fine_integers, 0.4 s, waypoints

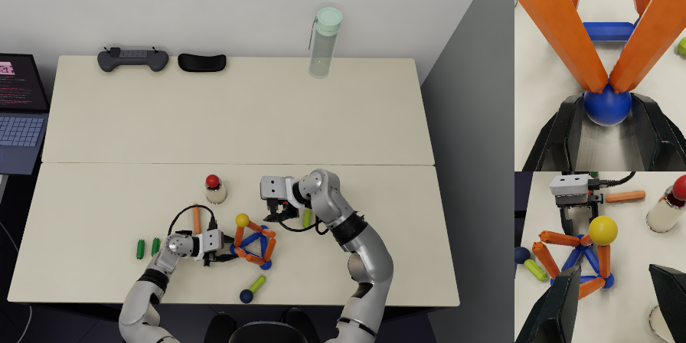R 334 -22 183, -3 68 -73, 100 1 -2, 50. L 282 61 20, 3 -88 -48, -100 -3 -1, 34. Camera 39 2 1020, 42 -1 -91, -4 -100 -1
33363,-2232,18283,-17743,-17796,-6707,4998,28195,6123,1984,15976,-15522,9521,3378

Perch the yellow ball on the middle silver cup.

32780,727,16078,-17387,-18656,-6234,4996,28192,6127,1985,15978,-15525,9517,0
